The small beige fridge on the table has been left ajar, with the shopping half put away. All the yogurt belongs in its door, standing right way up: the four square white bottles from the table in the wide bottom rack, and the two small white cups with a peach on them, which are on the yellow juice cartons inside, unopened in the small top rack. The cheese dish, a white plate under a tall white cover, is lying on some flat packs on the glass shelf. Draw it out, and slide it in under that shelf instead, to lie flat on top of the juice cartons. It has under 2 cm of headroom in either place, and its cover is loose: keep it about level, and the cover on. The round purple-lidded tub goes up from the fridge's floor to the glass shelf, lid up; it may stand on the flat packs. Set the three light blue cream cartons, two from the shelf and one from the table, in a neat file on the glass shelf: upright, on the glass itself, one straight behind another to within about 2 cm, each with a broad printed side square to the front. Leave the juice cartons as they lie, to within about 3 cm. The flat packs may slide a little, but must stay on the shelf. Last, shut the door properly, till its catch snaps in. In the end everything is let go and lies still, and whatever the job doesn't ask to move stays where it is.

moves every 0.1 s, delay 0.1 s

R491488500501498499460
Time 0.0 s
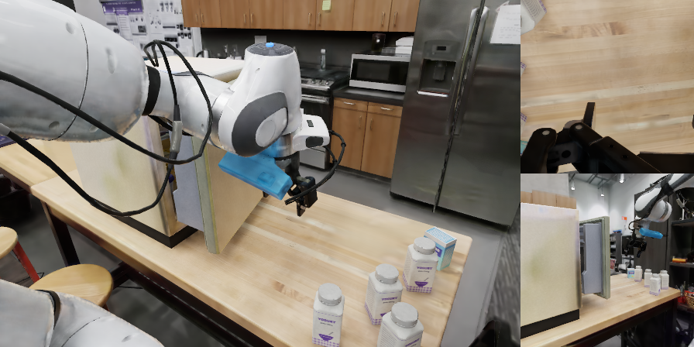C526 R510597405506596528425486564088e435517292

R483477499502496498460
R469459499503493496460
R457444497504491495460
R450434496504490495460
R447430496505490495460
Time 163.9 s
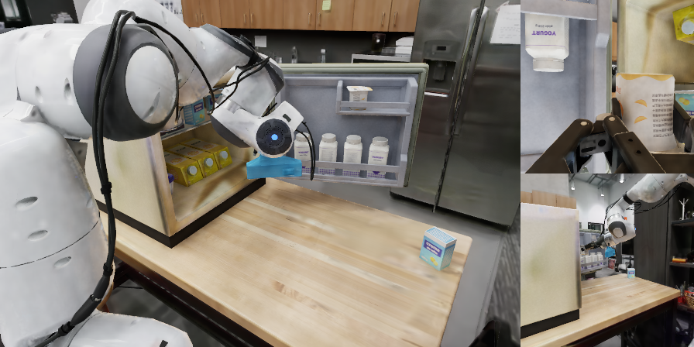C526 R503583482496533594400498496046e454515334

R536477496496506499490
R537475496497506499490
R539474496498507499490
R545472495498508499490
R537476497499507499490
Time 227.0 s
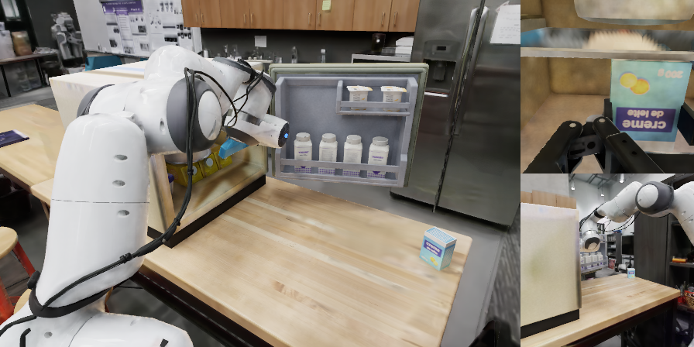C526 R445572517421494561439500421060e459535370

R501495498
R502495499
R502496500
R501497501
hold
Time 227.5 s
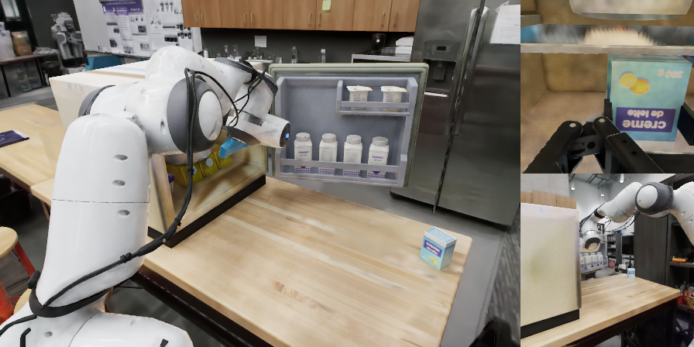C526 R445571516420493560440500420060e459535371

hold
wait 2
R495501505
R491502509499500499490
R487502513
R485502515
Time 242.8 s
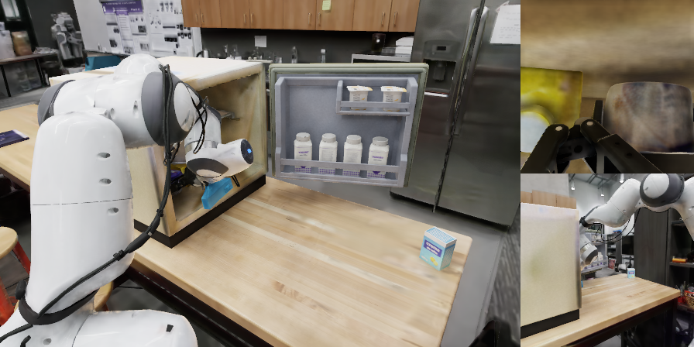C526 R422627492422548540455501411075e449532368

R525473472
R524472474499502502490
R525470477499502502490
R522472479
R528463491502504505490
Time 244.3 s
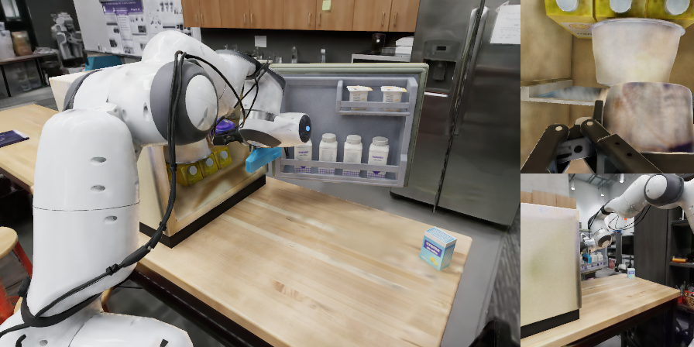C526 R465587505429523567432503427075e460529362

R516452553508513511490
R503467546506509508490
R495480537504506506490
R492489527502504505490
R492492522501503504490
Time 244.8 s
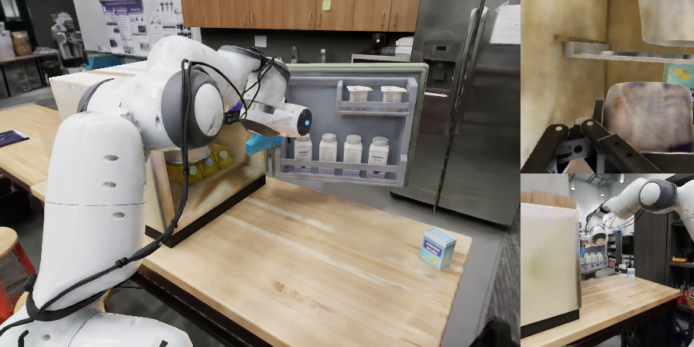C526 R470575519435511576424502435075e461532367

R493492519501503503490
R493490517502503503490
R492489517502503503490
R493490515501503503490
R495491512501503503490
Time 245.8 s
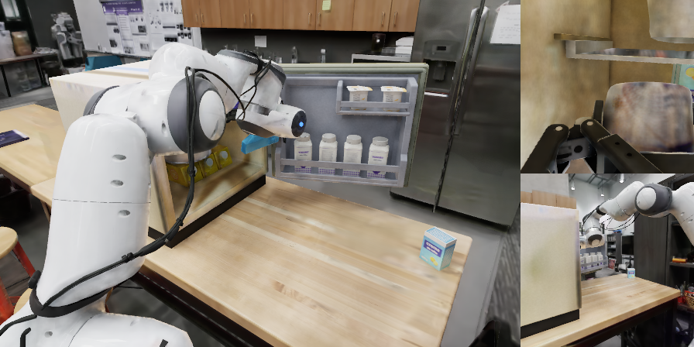C526 R467574524436508576423501436075e461535370

R497495504
R499498502
hold
hold
hold
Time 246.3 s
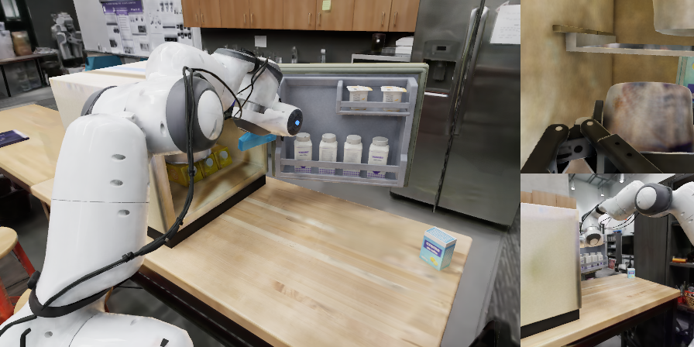C526 R466573526437507578422500437075e460536371

R495500507
R489500515501500501490
R482501523502500502490
R477502528503500502490
R476503531503500502490
R478503532503500502490
R485502524503500501490
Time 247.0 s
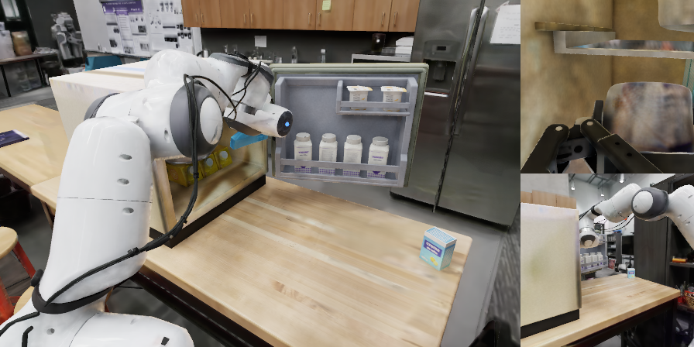C526 R459573533438503578422499438075e458539375

R488502522
R490501520
R491500519
R491501517500500499490
R492502515
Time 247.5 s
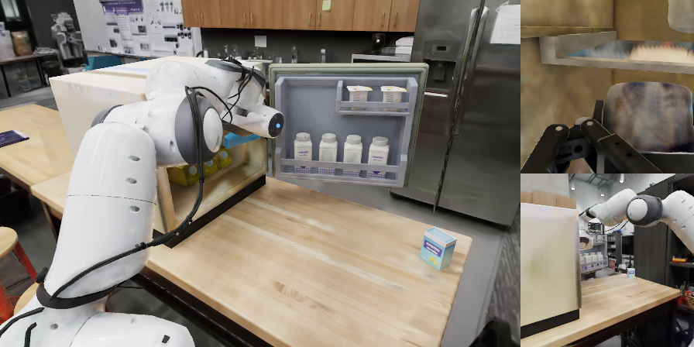C526 R454573539438501578422499438075e457545380

R493502514499499498490
R494503512
R496506509498499497490
R497509507498499496490
R497511505497499496490
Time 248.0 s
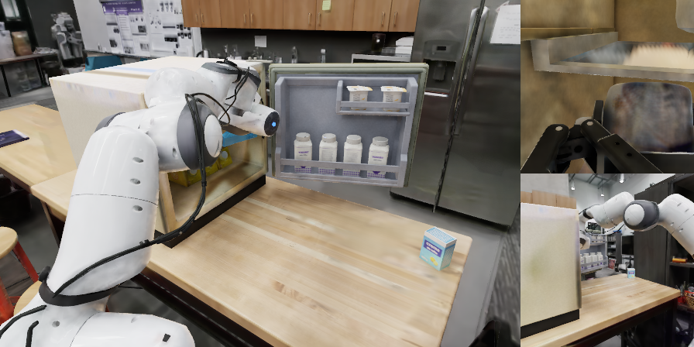C526 R452574543438501578422498438075e457548382

R498509503498499496490
R499507502498499496490
R499505501498499496490
R499504501498499496490
R499504500498499496490
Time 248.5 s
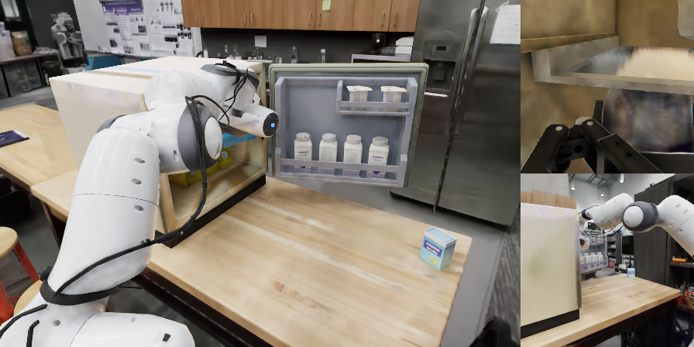C526 R451575544438502578421498438075e456550383

R499504500498499496490
R500504500499499497490
R500503500
R500502500
hold
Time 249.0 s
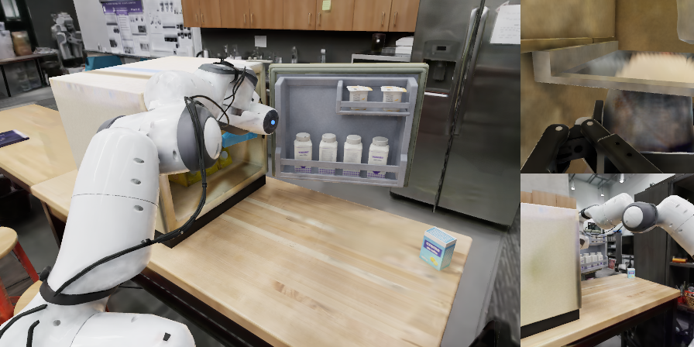C526 R451576544438505578422500438075e456550383

hold
hold
R500501500500500500514
R500501500500500500513
R500501500500500500513
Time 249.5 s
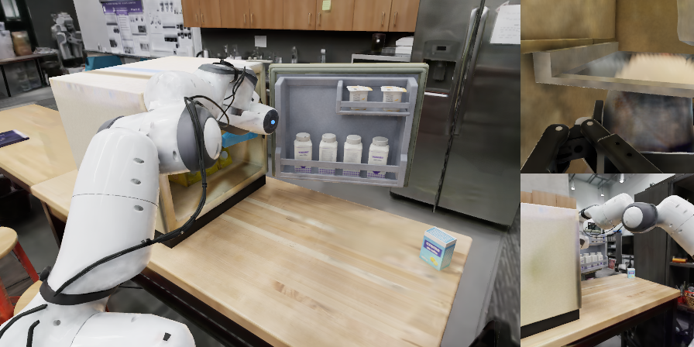C526 R451576544438505578422500437077e456550383

R500501500500500500508
hold
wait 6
R502504497
R505510494
R514510482
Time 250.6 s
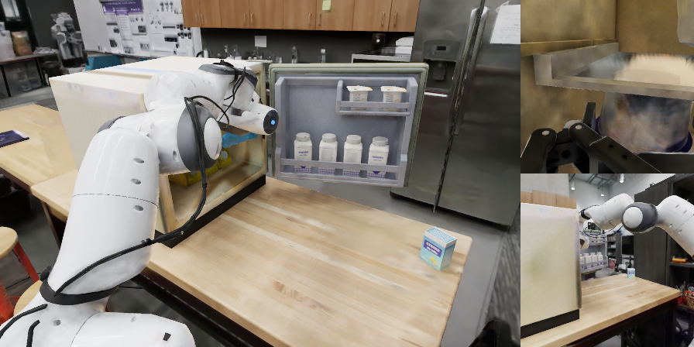C526 R451576544438506578422500437088e456550384

R522508470
R520503469
R523497460
R523494454
R517494457
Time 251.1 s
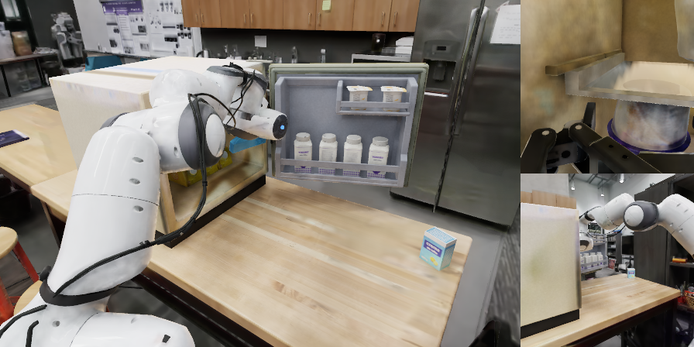C526 R459581540438507578421499438088e458548382

R517494452498501500500
R517494448495504499500
R500500500500500500500
R500500500
R497499502
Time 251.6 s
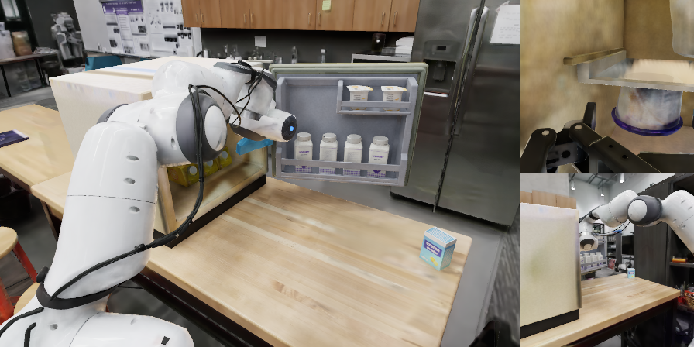C526 R464580535439508579421499439088e460544378

R498500502
R498500501
hold
hold
hold
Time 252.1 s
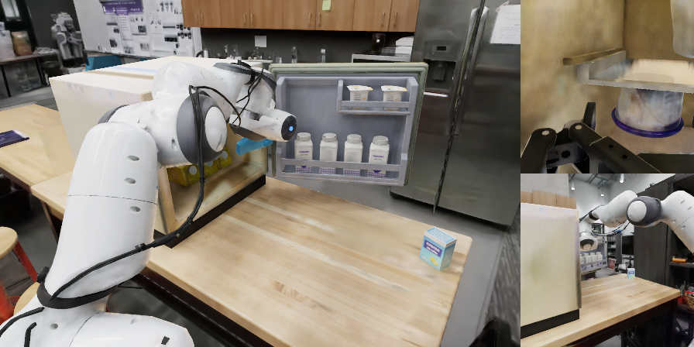C526 R464580536439508579421499438088e460544379

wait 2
R494498490
R489496481
R492494466
R496492452
R499491452
R506490446500501499500
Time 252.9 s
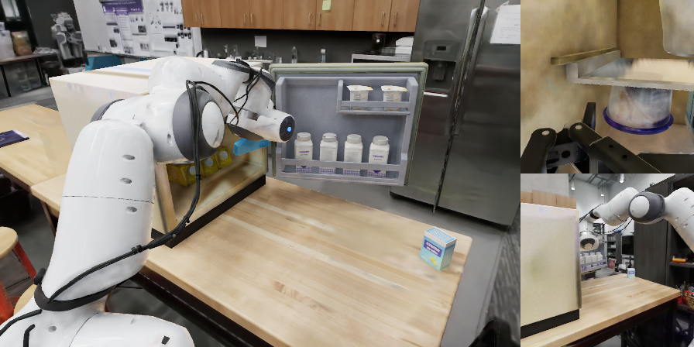C526 R462579532438508578421498438088e459540376

R512491442498502498500
R518493439497503498500
R522493437492506496500
R524492438488510495500
R517494449488509496500
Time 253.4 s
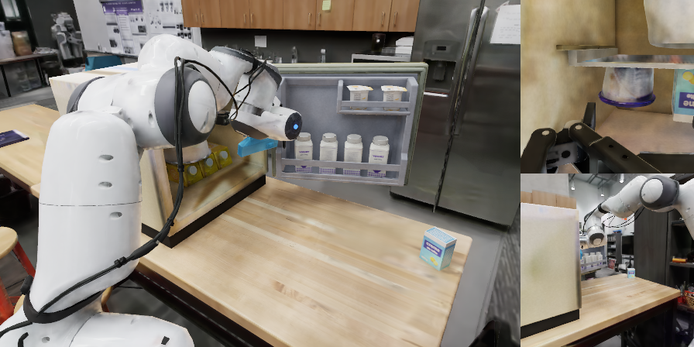C526 R469576519443513581418497442088e458530365

R515493451486511496500
R516495451483513496500
R520497450480515496500
R522495448479516496500
R523494446479516496500
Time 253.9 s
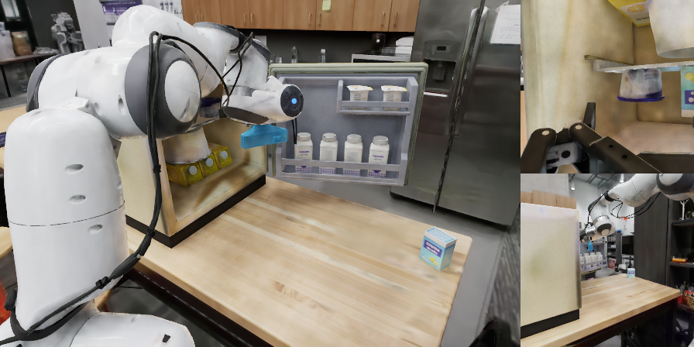C526 R478573508455530584411493455088e456522353

R524495446479516495500
R524498446479517496500
R525500446479517496500
R526502446481518497500
R527504446482519497500
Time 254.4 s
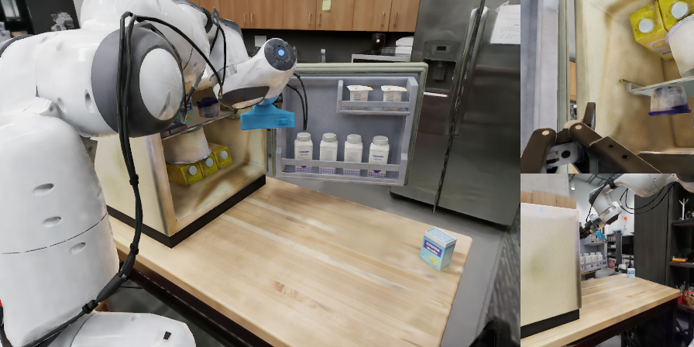C526 R490569495476555580403491478088e454517340

R517506457488514498500
R519509457489515498500
R523511456489516498500
R519512461491513499500
R521512459492515499500
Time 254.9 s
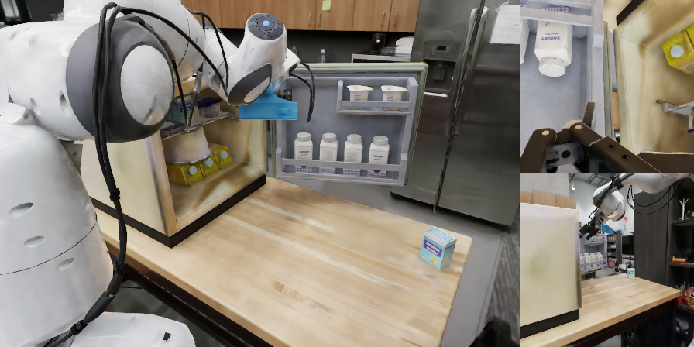C526 R501568484496569572400493501088e454514332

R523513458492517498500
R518513462493514498500
R520514461494515498500
R523516459495517498500
R519515463496515498500
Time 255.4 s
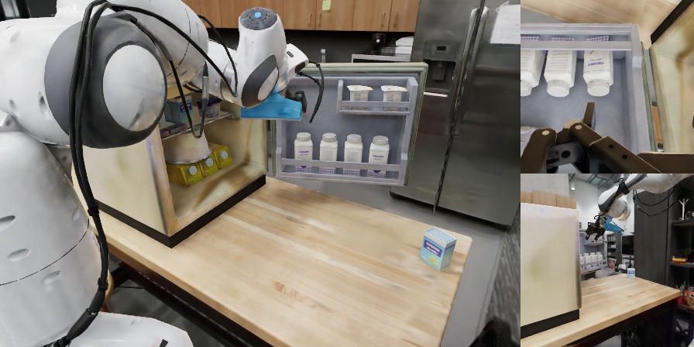C526 R513569474514575565403498524088e453514327

R521518462497517498500
R523519460498518497500
R518518464498515498500
R520520463499516497500
R522521462500518497500
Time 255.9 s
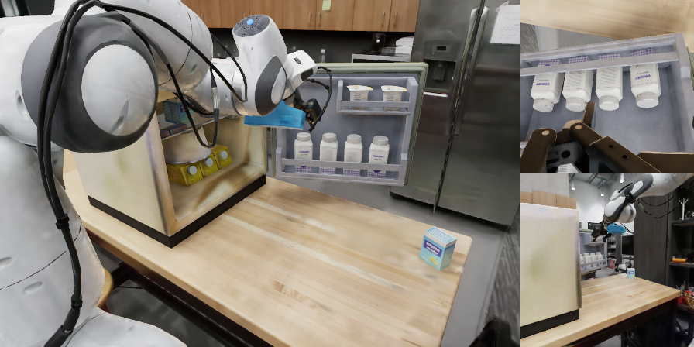C526 R524573465531576558411502546088e453513325

R518520466500515497500
R520523465501516497500
R522524464502517497500
R520523466502515497500
R522525466502515497500
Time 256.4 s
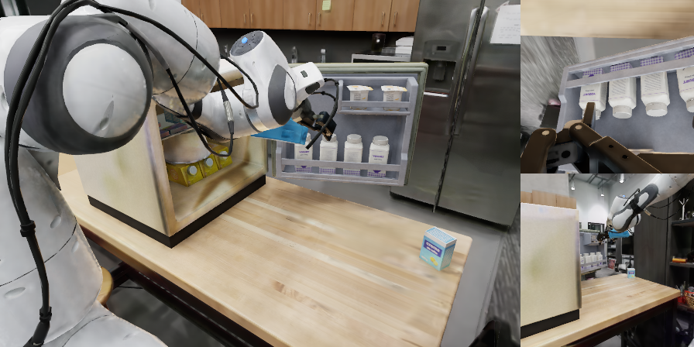C526 R535578457547572551424504565088e452513324

R523527466502515497500
R525529467502515497500
R527532468502515497500
R528534470502514497500
R529535471502513497500
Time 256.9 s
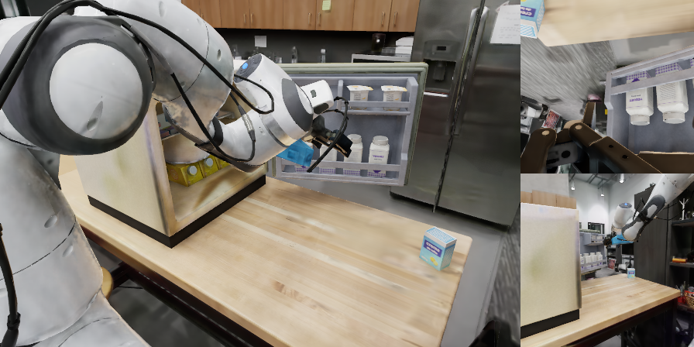C526 R546584448559568543438504578088e453513325

R519529478501509498500
R520529479501508498500
R522528480502508498500
R527530478502509497500
R522525483501507498500
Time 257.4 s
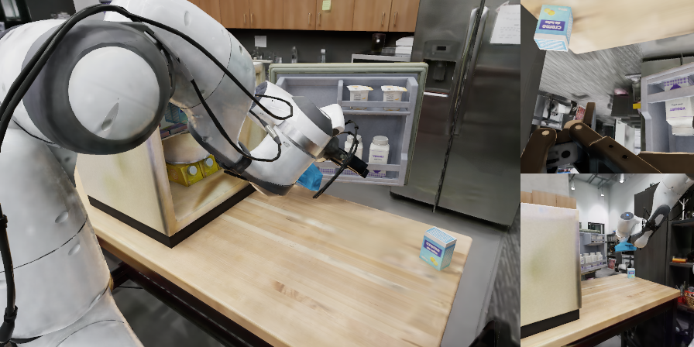C526 R558594439569564535452503587088e457514328

R523527484501507498500
R525528483501506497500
R529531480501507497500
R524526482500506497500
R526528482500506497500
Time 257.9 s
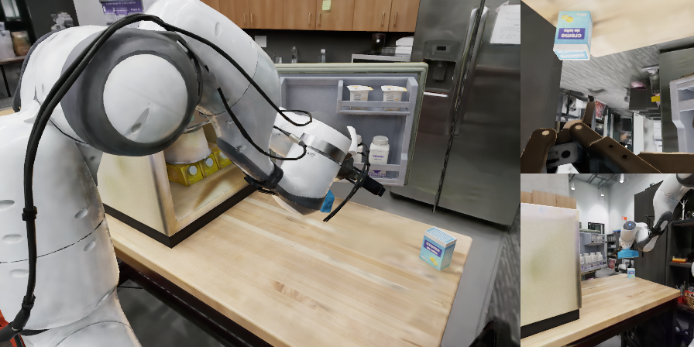C526 R567602434573560532459501591088e462516332

R527528483500506497500
R530532481501506496500
R524527484500504497500
R525528484500503497500
R525528485500503497500
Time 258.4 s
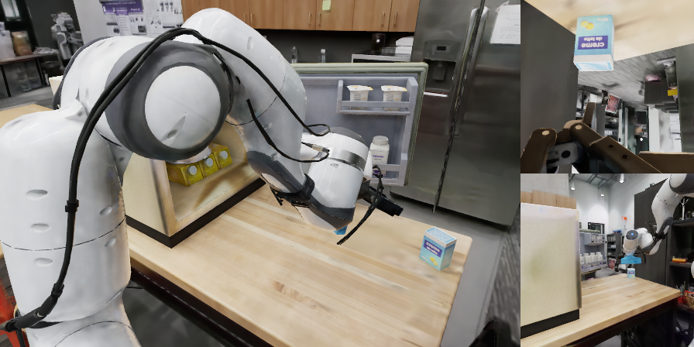C526 R578612428578557527467500594088e470519336

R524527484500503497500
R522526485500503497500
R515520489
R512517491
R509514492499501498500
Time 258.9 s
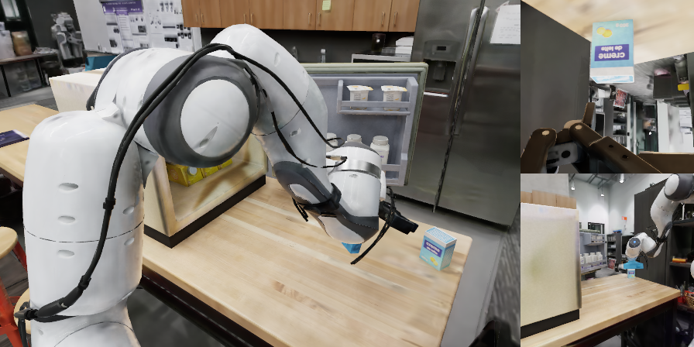C526 R586621423580554525471499596088e476522340

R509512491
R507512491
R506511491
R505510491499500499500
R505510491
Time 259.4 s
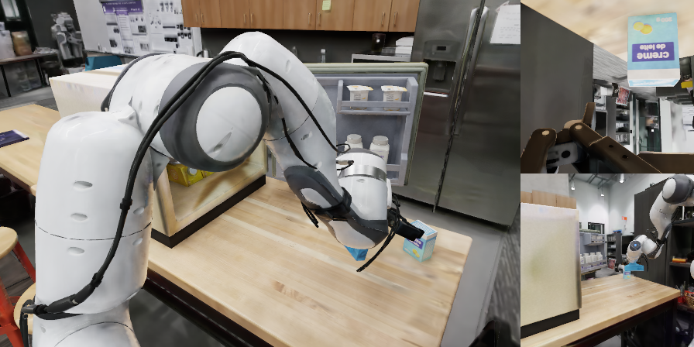C526 R590624422581552525472498596088e479524341

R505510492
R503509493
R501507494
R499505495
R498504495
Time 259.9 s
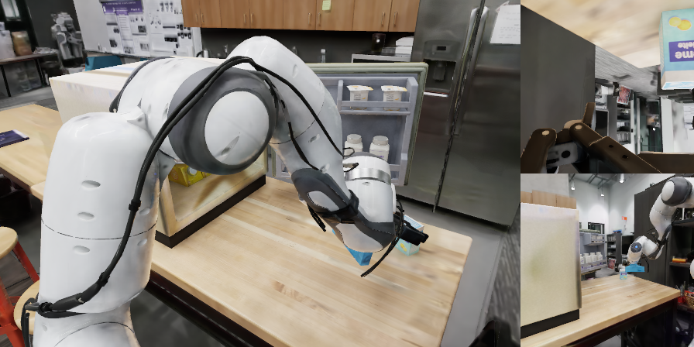C526 R592626421582552525472498596088e481525342

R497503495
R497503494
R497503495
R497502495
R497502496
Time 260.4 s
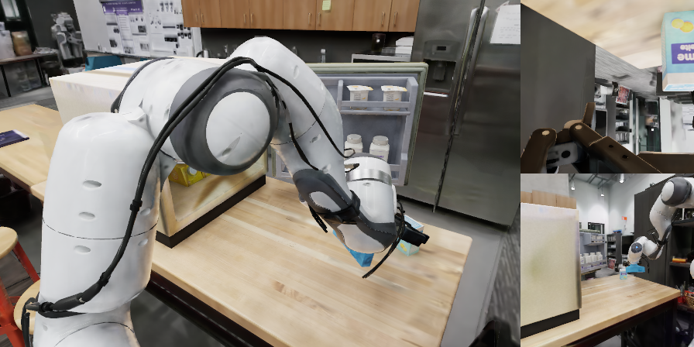C526 R592626421582552525471499596088e481525342

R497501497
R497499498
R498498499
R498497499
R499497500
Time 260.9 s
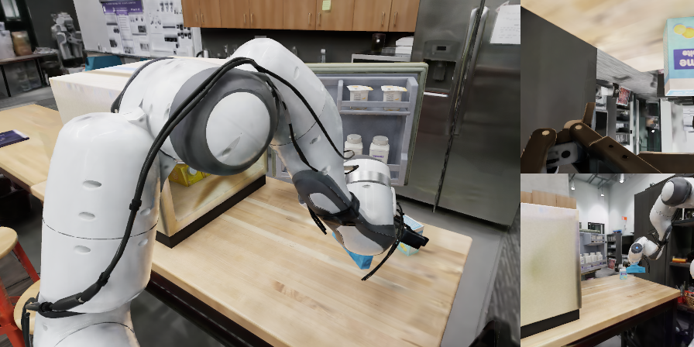C526 R592627420582552524472500596088e481525342

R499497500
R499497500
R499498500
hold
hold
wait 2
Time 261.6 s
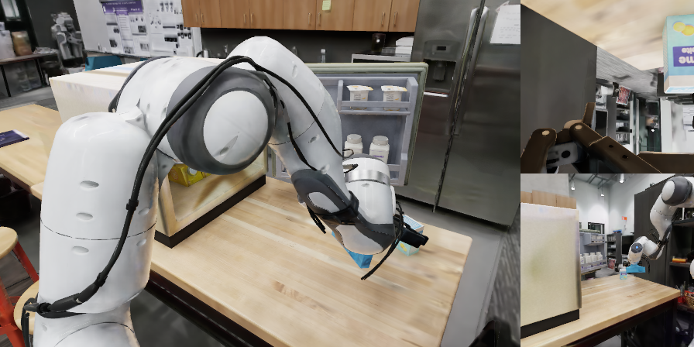C526 R592627420582552525472499596088e480524342

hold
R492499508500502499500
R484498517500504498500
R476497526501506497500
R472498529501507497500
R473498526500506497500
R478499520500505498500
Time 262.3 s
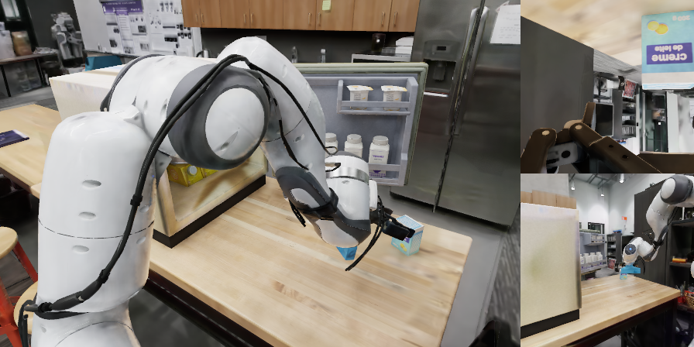C526 R587626426585549522475499597088e479524343

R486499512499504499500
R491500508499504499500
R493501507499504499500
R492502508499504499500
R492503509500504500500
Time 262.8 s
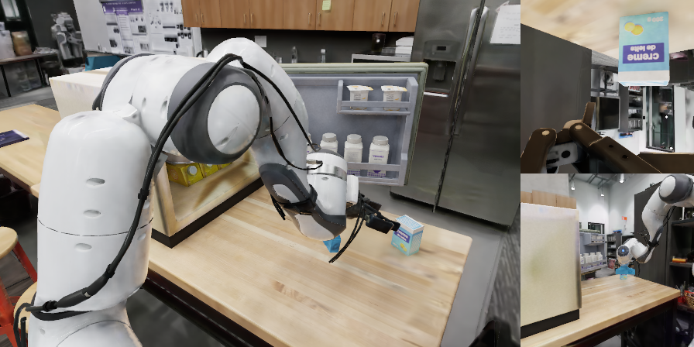C526 R581625432587545519479499598088e476524346

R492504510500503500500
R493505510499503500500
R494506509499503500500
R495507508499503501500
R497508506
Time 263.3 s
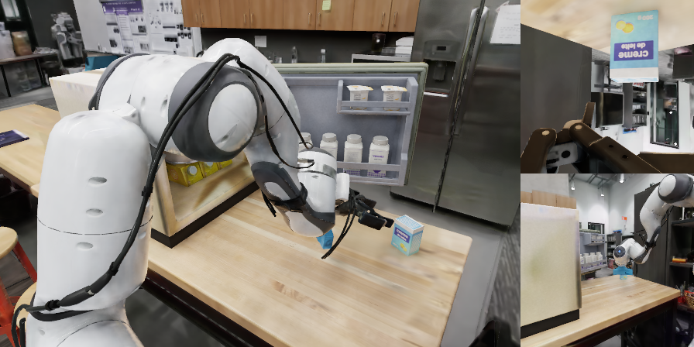C526 R578624435589543517482499598088e475524347

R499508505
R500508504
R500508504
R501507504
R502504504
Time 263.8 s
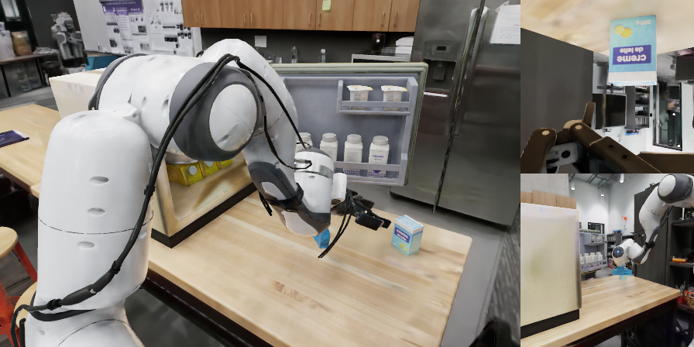C526 R577625435589544515484500599088e475524347

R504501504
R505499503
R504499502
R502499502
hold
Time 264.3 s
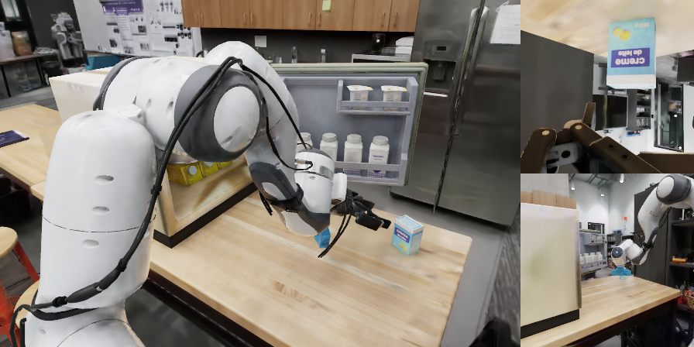C526 R578626436589544514484500599088e476525349

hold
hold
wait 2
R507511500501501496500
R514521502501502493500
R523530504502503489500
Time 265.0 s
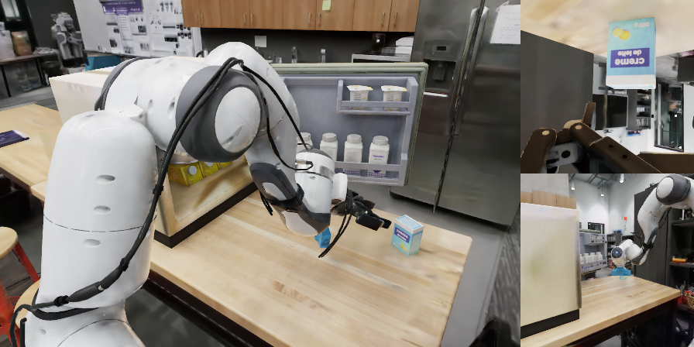C526 R578627436589544513485501599088e476526350

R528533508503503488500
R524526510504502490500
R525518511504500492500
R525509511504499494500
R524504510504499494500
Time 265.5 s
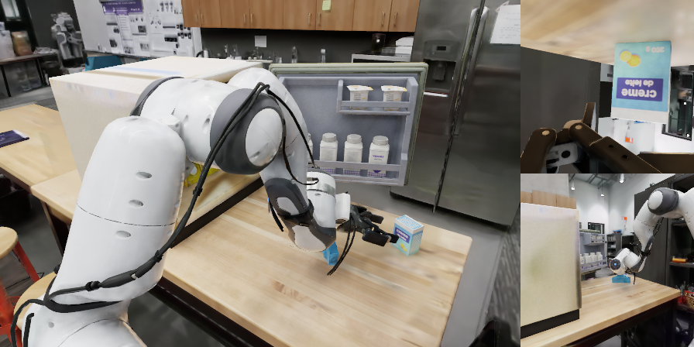C526 R585637436593536509489503599088e482533357

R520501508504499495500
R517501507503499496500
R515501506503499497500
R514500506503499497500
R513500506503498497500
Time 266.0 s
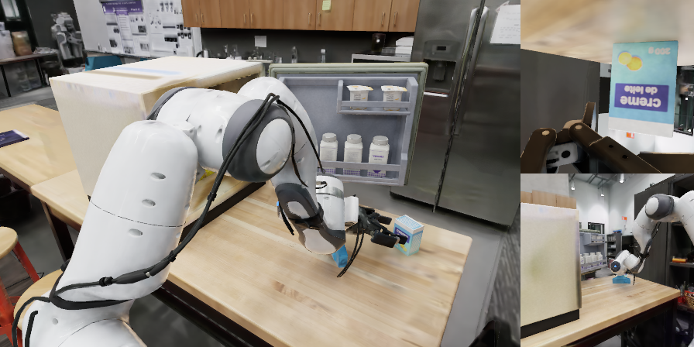C526 R591639437594533509490502599088e485537360

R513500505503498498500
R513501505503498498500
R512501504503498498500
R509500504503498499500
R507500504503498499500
